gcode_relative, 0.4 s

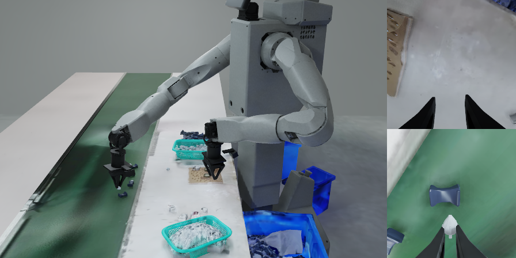R 709 65 41, 6 2 -100, 95 31 7, 12. L 330 196 84, -2 -7 -100, -4 100 -7, 32. Camera 972 1697 886, -33 -88 -34, -94 35 0

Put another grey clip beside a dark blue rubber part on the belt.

T1 G91 G1 X-2.9 Y-5.2 Z-17.4 A-1.0 B2.8 C0.4 S5.5
T2 G91 G1 X0.0 Y0.0 Z0.0 A0.0 B0.0 C0.0 S31.5
